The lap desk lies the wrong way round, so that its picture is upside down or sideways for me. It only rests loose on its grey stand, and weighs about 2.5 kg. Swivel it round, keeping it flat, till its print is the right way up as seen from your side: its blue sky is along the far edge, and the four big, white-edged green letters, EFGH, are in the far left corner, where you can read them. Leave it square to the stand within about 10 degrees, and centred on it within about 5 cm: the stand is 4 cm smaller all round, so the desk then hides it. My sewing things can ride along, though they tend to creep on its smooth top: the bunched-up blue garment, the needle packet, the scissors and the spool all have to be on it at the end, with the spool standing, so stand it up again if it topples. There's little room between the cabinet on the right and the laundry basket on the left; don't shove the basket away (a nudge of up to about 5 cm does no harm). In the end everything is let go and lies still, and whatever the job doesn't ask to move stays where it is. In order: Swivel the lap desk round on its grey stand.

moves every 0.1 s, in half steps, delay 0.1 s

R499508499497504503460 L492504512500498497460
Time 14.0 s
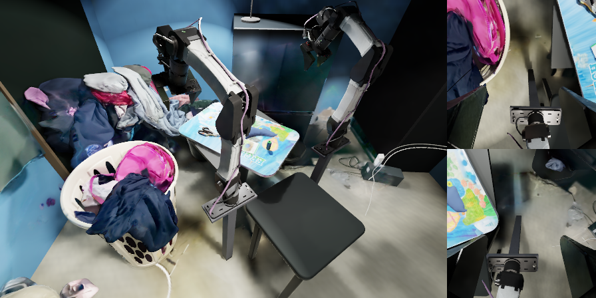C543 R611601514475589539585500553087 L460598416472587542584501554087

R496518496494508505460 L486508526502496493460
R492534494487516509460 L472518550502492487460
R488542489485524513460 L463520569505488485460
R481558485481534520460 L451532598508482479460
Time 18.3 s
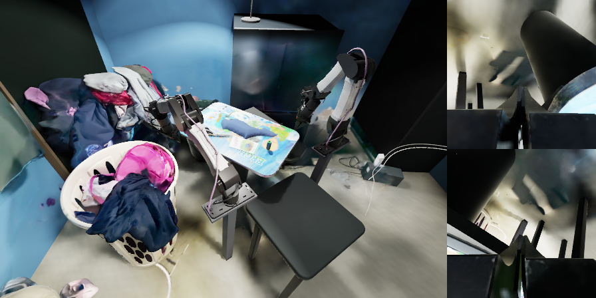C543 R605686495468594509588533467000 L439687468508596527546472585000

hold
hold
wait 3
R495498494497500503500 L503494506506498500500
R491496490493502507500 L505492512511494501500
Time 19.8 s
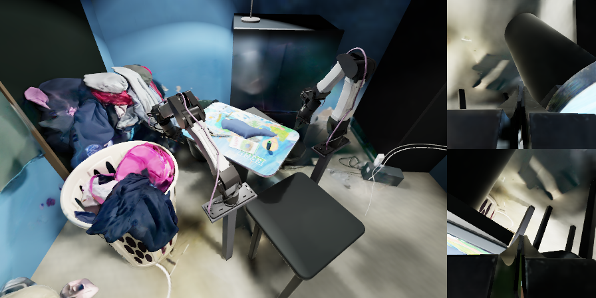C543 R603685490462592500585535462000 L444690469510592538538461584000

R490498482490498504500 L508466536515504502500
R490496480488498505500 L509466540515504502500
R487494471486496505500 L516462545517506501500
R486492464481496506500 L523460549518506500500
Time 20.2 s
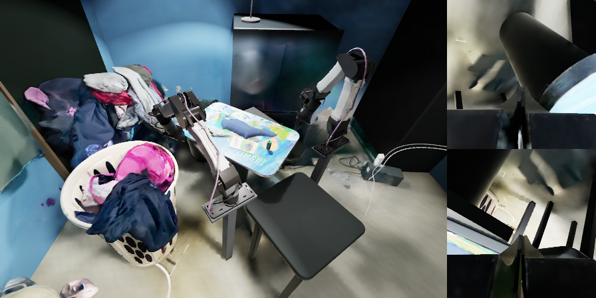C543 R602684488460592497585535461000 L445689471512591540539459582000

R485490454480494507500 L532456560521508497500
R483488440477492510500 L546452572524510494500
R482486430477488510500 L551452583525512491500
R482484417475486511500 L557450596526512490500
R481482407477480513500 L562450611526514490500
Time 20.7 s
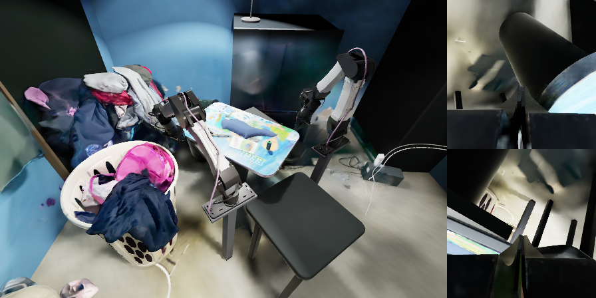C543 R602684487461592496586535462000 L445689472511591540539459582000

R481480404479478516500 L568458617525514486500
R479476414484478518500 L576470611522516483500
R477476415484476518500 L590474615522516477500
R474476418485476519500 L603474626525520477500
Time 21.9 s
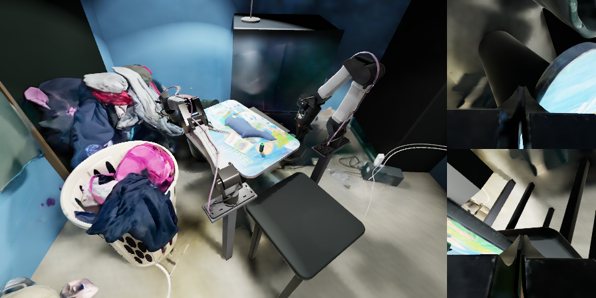C543 R600684468462591486592536484000 L447685496510586549544452576000

R492490500500498506500 L527504506499504490500
R498494510504500502500 L502510493496500496500
R503498519509500498500 L476514479493494501500
R514504528515500492500 L461510468487494509500
R526508538521500484500 L451504461481494515500
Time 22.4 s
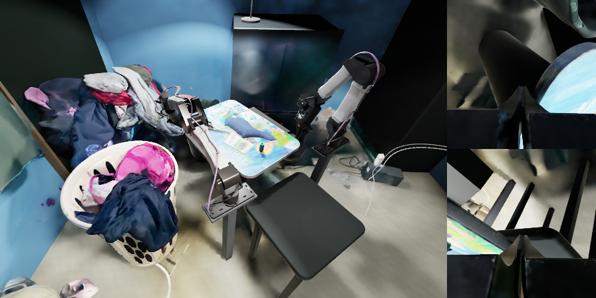C543 R601684469462591486592536484000 L447685496510587548543452577000

R524506535521500484500 L452502465484494515500
R518504529516498488500 L460504474488496514500
R510500523513498494500 L477518478488498508500
R506500519510498496500 L487518482491500505500
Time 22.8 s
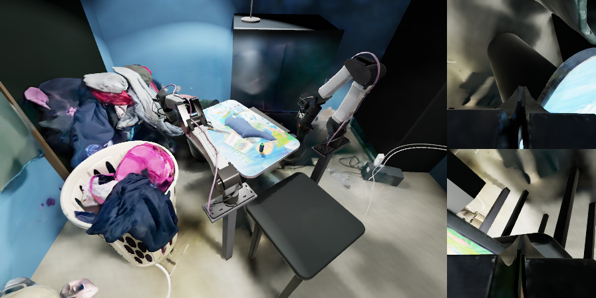C543 R603685471467594491594532485000 L443683493505589544543458580000

R505498517510498496500 L488514487493502504500
R505498517509498498500 L488514489494502505500
R503498516509500498500 L489512491496502504500
R501498513 L490512492
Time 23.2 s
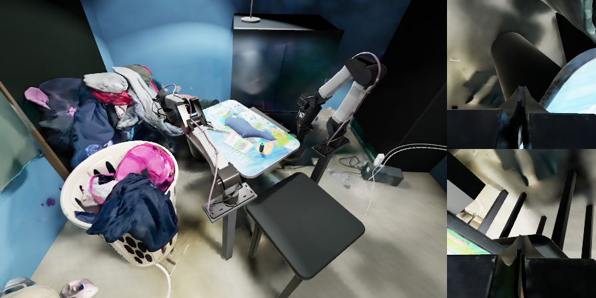C543 R604685472468594492594531486000 L442684492504590543544460580000

R498498510 L493510495
R498498507 L496506498
R497498506
R496498504 L501496501
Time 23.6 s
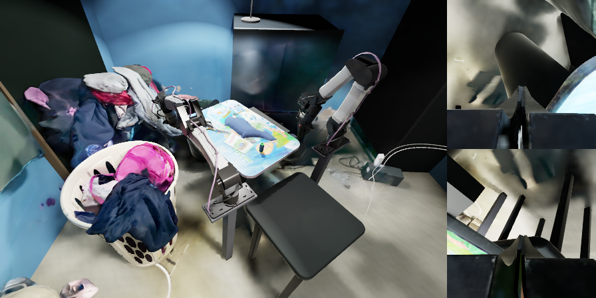C543 R604685472469595494594530487000 L441686491504591541544462581000

R496498504 L500496503
R496498504 L500496503
R496498504 L500496503
R497498503 L500496503
L500496503
L500496503
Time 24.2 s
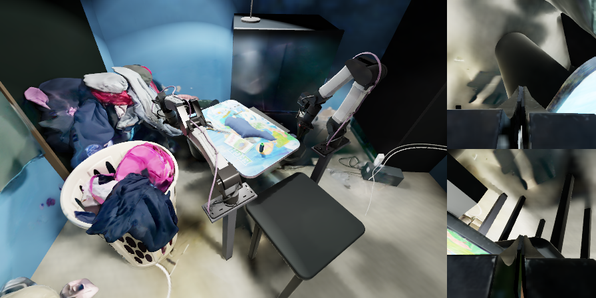C543 R604685473468595495594531487000 L441686491504591541544462581000

L500496503
L500496503
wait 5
R493500507499502501500 L511498503502496496500
R482500513497504503500 L521500505500492492500
R472500520496508504500 L535500509499488484500
R466504520494510505500 L545496514501486480500
R466506510493508507500 L546492515504486480500
R464504505490508509500 L553494517505490479500
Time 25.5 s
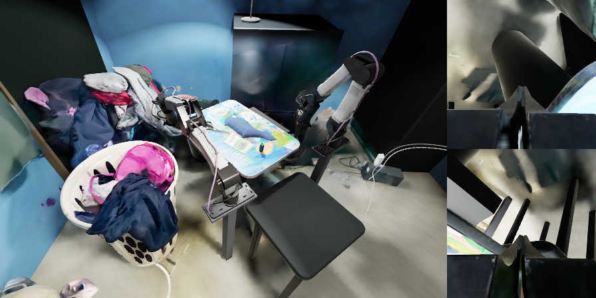C543 R601684477467594496593532484000 L443687490505592540538462584000

R469502498488506511500 L550484522508496482500
R474500492489502512500 L541466533513498488500
R477498486491500511500 L532462536516502491500
R480498483490498509500 L532464533515502492500
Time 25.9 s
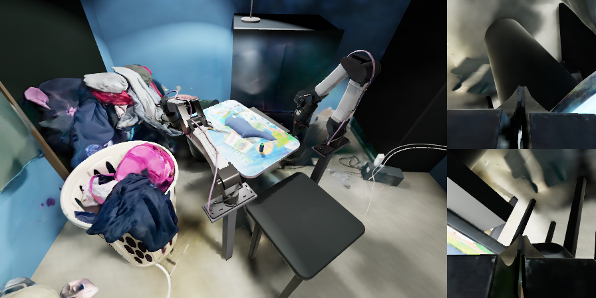C543 R598684478465594496592534481000 L448690490511592538532460586000

R481496479488498511500 L537466532515504492500
R481494479488498511500 L544468533515506492500
R479490473485496513500 L556466538515508489500
R475488469484496515500 L567462542516510485500
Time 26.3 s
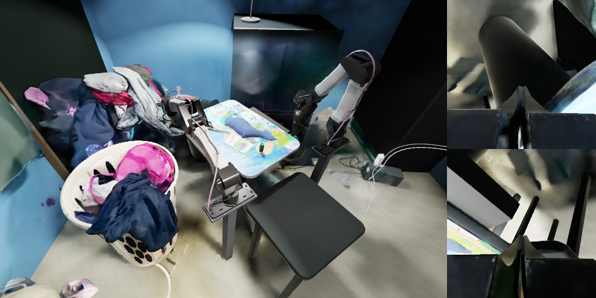C543 R596684477463593494591536481000 L451690492513591540532458585000

R472484463482492516500 L587456551518510481500
R470482457484490518500 L606452563521512476500
R467480452485486519500 L617450575523510474500
R462476443485482522500 L626448586524508470500
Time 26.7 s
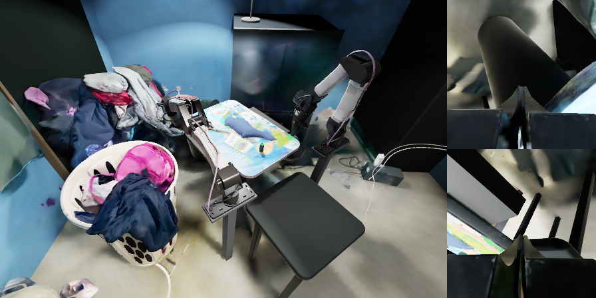C543 R595683476461592492591537482000 L451690493513591540531457585000

R457476434485476525500 L633450596524506470500
R454474428486472526500 L638454599524504470500
R448474428487470528500 L642462598523504469500
R444472432490470531500 L644472591520504466500
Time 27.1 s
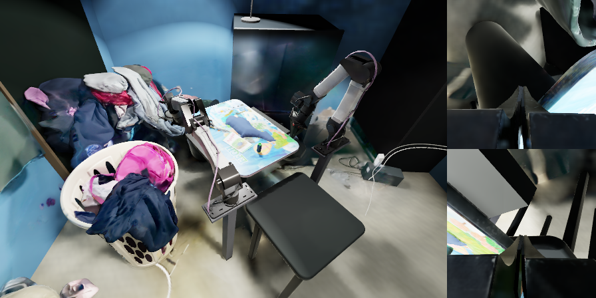C543 R593683471463592490593537492000 L452687500510588546526453584000

R440472436493470531500 L646478587517504463500
R433470444495470534500 L647482583517504463500
R427470450498470534500 L652486578516506461500
R422468455500472535500 L653488574515508463500
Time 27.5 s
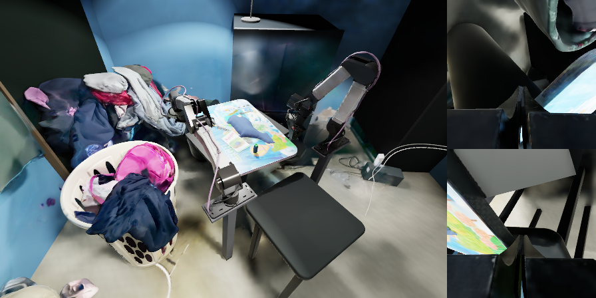C543 R591683463464592484592538507000 L456686508508585551518448584000

R419466458499474538500 L654492569515510463500
R419464455497476538500 L664490571516514464500
R427462455492482536500 L668490564514520465500
R433462456491484535500 L673492560514524465500
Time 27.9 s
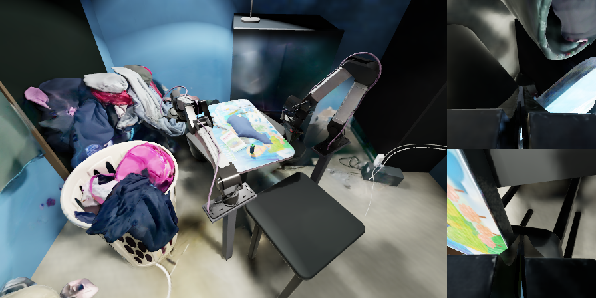C543 R587683458463592484589539522000 L456686512505584554508446583000

R438464467490490533500 L666490549513526467500
R436462480490496533500 L651490542512526468500
R457472491492500524500 L598496530510518478500
R476486495494502514500 L550502522509508486500
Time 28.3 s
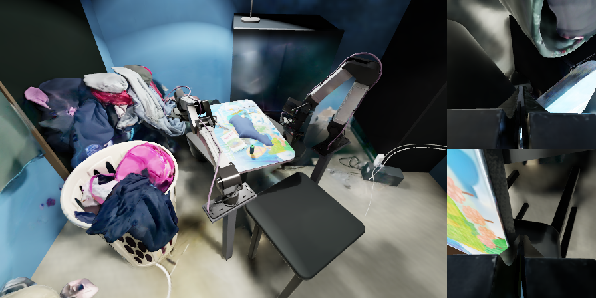C543 R587683454466592481589538526000 L460687515506583555506445583000

R493494493493504507500 L515504513506502492500
R510502491493504498500 L481508506506494497500
R524506494496502490500 L463502501504492507500
R541512498501502480500 L446496494502492517500
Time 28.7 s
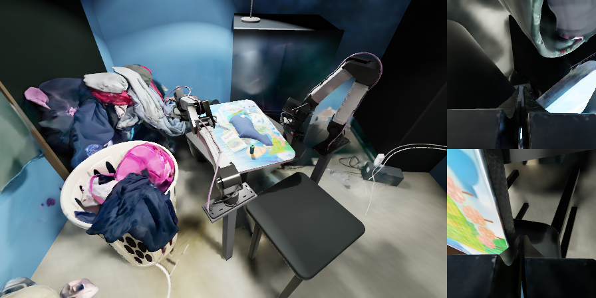C543 R587683454466592481589538526000 L460686515506583555506444583000

R538512498500502482500 L453498496501494516500
R533510497499502484500 L463496498501496513500
R524506497498502489500 L477494502502498509500
R520504495498500491500 L490494504503500506500
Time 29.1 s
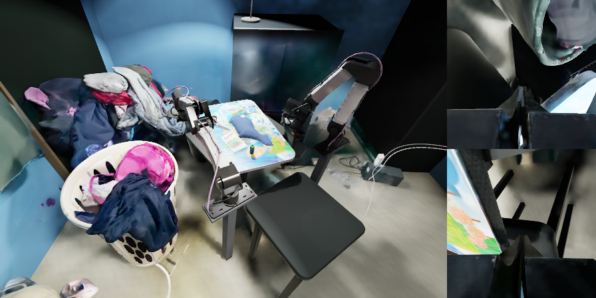C543 R590684454470594482591534525000 L455687514501584555506445583000

R517504495499500493500 L494500503
R514504495497500494500 L494500503
R513502496 L497498503
R510502496 L497498503
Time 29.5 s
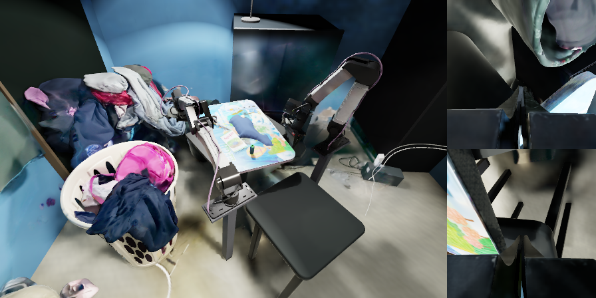C543 R591684454471594482591532524000 L454686514500584555507445583000

R507502496 L497498503
R504502496 L498498504
R503502497
hold
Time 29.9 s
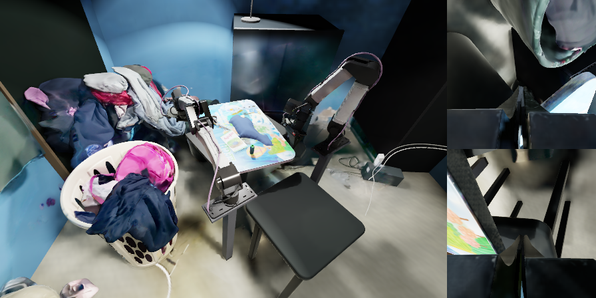C543 R592684454472594481592532524000 L454686514499583555507445583000

hold
hold
hold
hold
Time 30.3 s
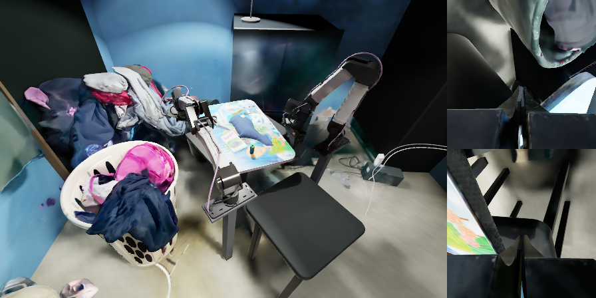C543 R592685454473594481592532524000 L454686515499583556507444583000

R508502500500504497500 L513502496499504501500
R514500504500506497500 L523502493496506501500
R514498506497516494500 L531500469486510499500
R512496505495524494500 L532482452479512498500
R507498502492526494500 L533466444476514497500
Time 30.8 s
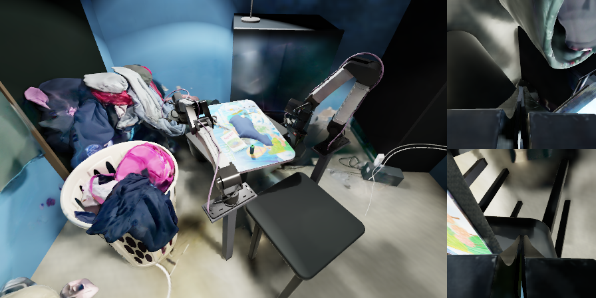C543 R593685455473595482593531521000 L455692511501586551508449585000

R504498499490528495500 L533458438473514494500
R494498497492522500500 L535454447479512492500
R488496495493516504500 L536460454482510489500
R482496495494512508500 L537460469489508488500
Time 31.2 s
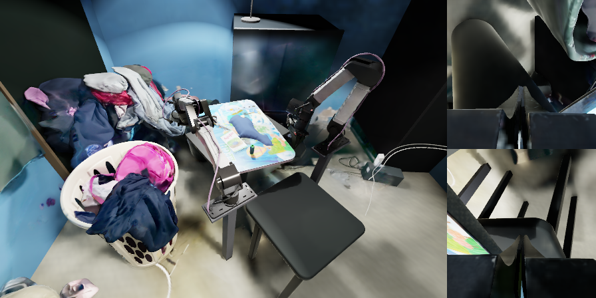C543 R594685455473595482595529511000 L458692504505591542512458590000

R478496496494508511500 L537462478494506487500
R475494496495506512500 L536462486496504487500
R472492499495504512500 L534460490498504486500
R470490497495504515500 L540458496502506485500
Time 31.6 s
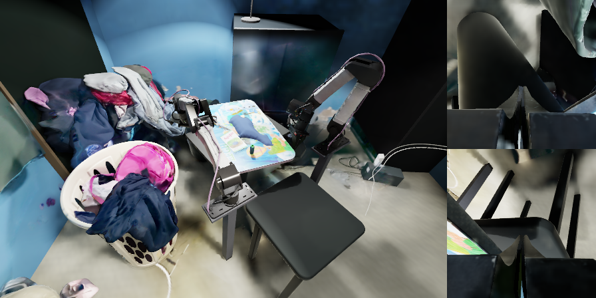C543 R594685454473594482595529509000 L460692502508592539512460591000

R466488495493504517500 L547458501502506485500
R465486497493504517500 L551460503502506485500
R466486498496504517500 L552458504502506485500
R463482501496502517500 L559460506502508485500
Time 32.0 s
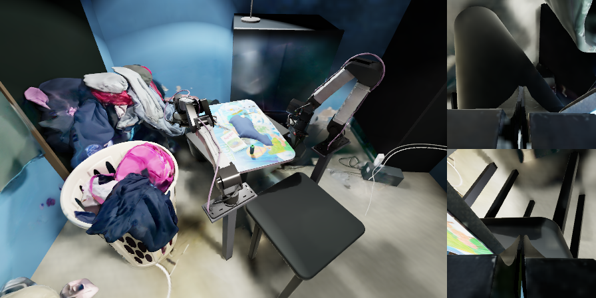C543 R593685454470593481594532508000 L462692502511591539512459591000

R460478501496502520500 L563460507502508485500
R450472502495502524500 L575458511504510480500
R439464504496504528500 L591456515505514476500
R426458505498506531500 L614454521508518474500
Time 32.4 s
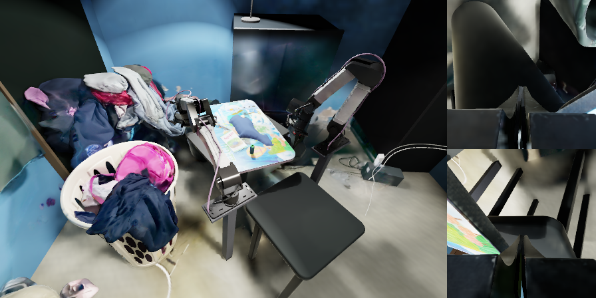C543 R591683454467592480593535507000 L464692503513591539513459590000

R416452506500506535500 L634450529512524468500
R408450500501506534500 L647448537513526467500
R401448495502510536500 L658448546517528465500
R383444484504512540500 L663448555522530464500
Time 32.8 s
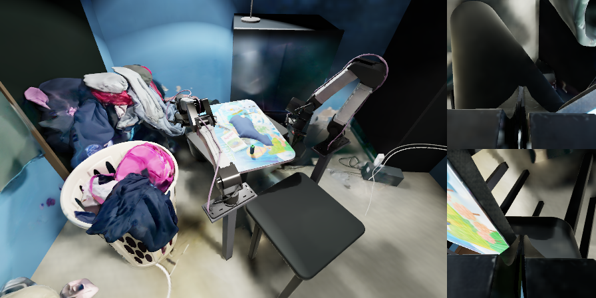C543 R589682453465592482593537506000 L465692503514591540513458590000

R365436476505514547500 L668452564524532467500
R347428468501518555500 L674454567526534466500
R329416466501522567500 L675458568529534466500
R320408465501526572500 L677462564526534463500
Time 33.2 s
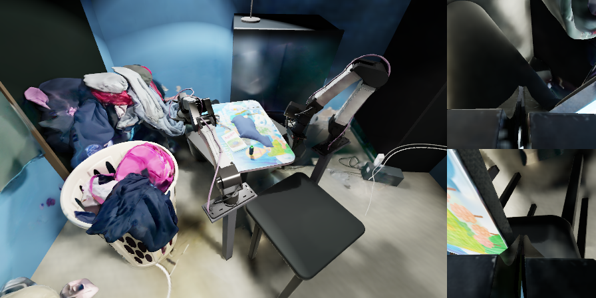C543 R588684448470594486595531509000 L468690507515588545516453587000

R313400466503528578500 L676470554523536463500
R309392459502528582500 L678476544520536460500
R307386451499528585500 L682482540518538460500
R309380446496526588500 L687486531513538458500
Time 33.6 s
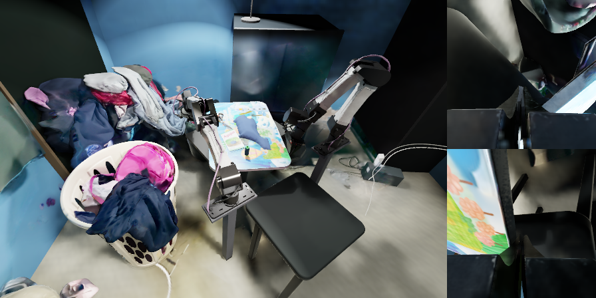C543 R582684438466594492593535509000 L473688516516582555520443579000

R310374445493524587500 L689488524511540458500
R320376453490522584500 L682490513506538459500
R328380462489522580500 L674490507503538459500
R337384475488520576500 L660490501501534462500
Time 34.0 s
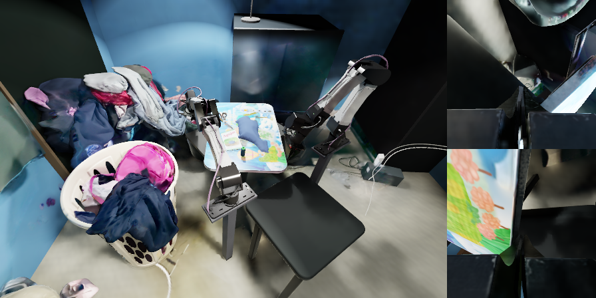C543 R578683430459591494591541510000 L479688520520578560522437574000

R344386485486520572500 L647492496499532463500
R384422497492518551500 L595496498498520474500
R422458503497516532500 L545500502499510484500
R456482508499512517500 L504500502500500492500
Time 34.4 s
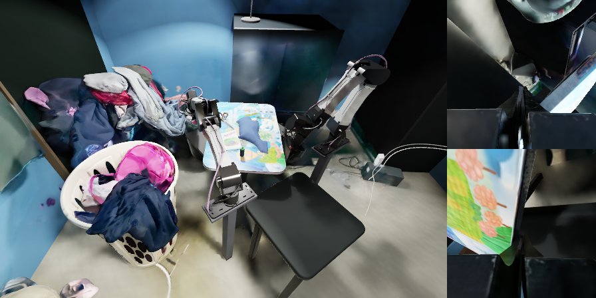C543 R577682428457590494590543509000 L480687521522576561522436573000

R491506511503510500500 L462502502501492499500
R509512510503510492500 L442498498502490509500
R528520510504510480500 L428492501502488517500
R525518510502508482500 L441496500501490516500
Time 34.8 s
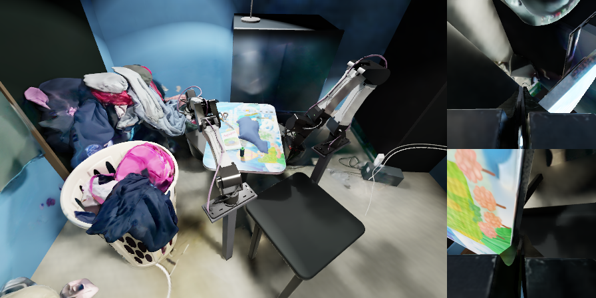C543 R578683429458591495590542508000 L477687522520576562522435573000

R517512507502506487500 L463494501501496513500
R501506504502506493500 L489496502
R494504503500506497500
R491502502 L503496503
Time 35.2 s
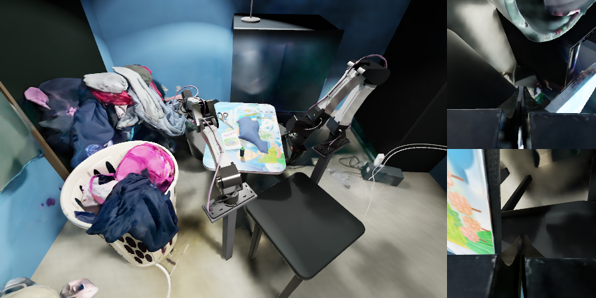C543 R582685429465593496593536508000 L471687521513577563523436573000

R487500501 L506496503
R487498501 L506500500
R484494501 L506510495
R487494501 L505514493494500497500
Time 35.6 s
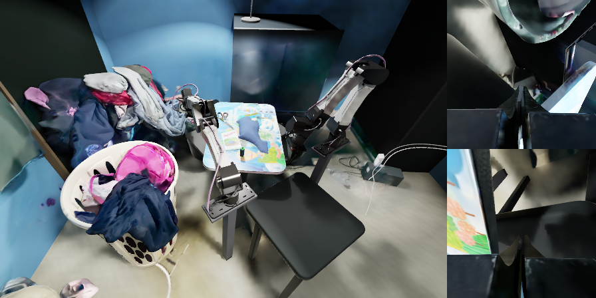C543 R582685430466594497594534506000 L470685522512576564525435572000

R492496500 L505512493
R496498501 L504512496
L503512494
L502510496
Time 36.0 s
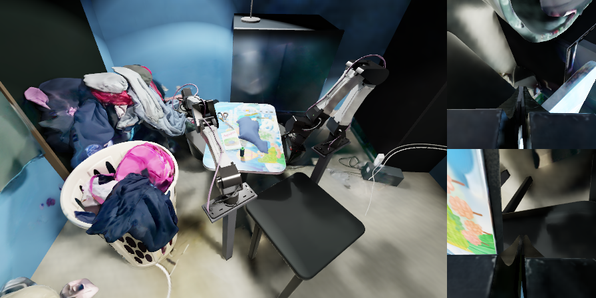C543 R581685430465594497594535505000 L470685522513576563524436573000

L501504499
hold
hold
R500500494503498503500 L507500493501510501500
R499502487504496504500 L515500487504522504500
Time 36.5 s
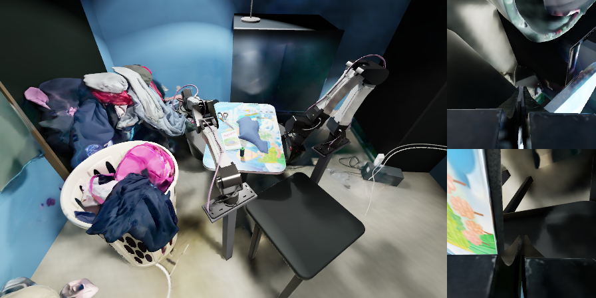C543 R581685430465594497594535505000 L470686522513577562524437573000

R500502482504496507500 L524500479508536506500
R498500474504496510500 L535498473511546506500
R496500474504496513500 L539482475517552507500
R497502476505498514500 L539462484522554507500
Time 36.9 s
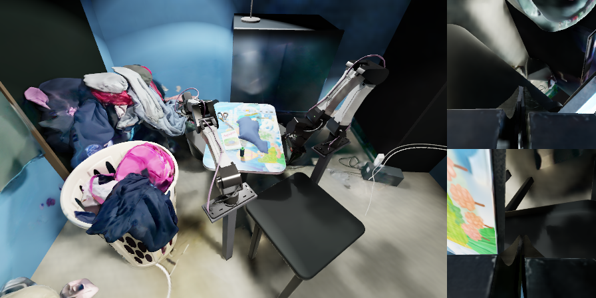C543 R580684427463593499593537508000 L474692517520579558536439570000

R495502483505500514500 L536446492527550503500
R495504488503500516500 L533438495528544501500
R489500494502502514500 L536442498521532497500
R485498498501502516500 L537444502519522494500
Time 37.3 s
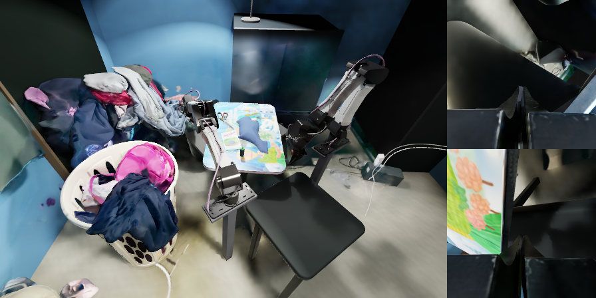C543 R579684424457590500590543510000 L478694514531576557550436558000

R483494496499502514500 L536438508516516494500
R482492495496502514500 L536438508513514491500
R475482493496502517500 L548442505509514489500
R460472488495502524500 L562444503509516486500
